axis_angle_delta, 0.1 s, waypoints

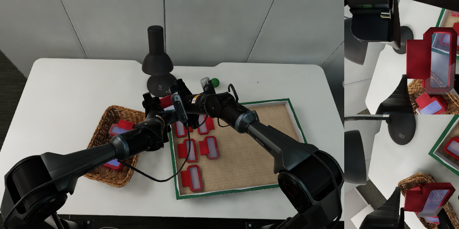R 392 -14 207, 42 50 -76, -68 -37 -63, 89. L 365 44 204, 69 -2 -73, -68 -36 -64, 70. Camera 0 0 889, 46 0 -89, 2 -100 1

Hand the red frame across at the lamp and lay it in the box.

right position: 0.3 0.4 -0.1; rotation: 0.11 -0.78 0.61 0.6; gripper: 9.0
left position: -0.1 0.0 -0.1; rotation: -0.50 0.31 0.81 0.3; gripper: 5.9
